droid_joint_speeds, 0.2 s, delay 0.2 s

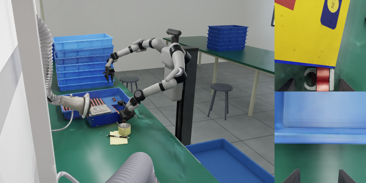R joints -38 77 -42 -83 14 -18 -75, 418 -385 135, -2 42 -91, 100 5 0, 30. L joints -41 54 -59 -92 20 20 -42, 456 187 24, 15 -46 -87, -95 -30 0, 34. Camera 890 1714 818, -31 -89 -34, -94 33 0

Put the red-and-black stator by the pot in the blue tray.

[0.00, 0.00, 0.00, 0.00, 0.00, 0.00, 0.00, 0.66, 0.00, 0.00, 0.00, 0.00, 0.00, 0.00, 0.00, 0.60]
